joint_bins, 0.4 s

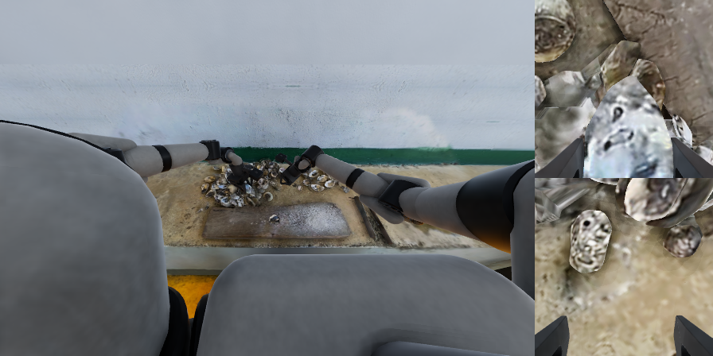R joints -35 18 -43 -79 18 54 -25, 591 -31 60, 29 37 -88, 78 -63 -1, 55. L joints -57 43 -68 -79 -3 -10 -67, 497 148 105, -16 -26 -95, -85 52 0, 43. Torso joints 347. Base. Camera 66 60 612, 70 0 -72, 0 -100 0

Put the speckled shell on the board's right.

126 111 127 141 122 131 128 159 127 149 121 111 143 132 134 2 128 128 128 128
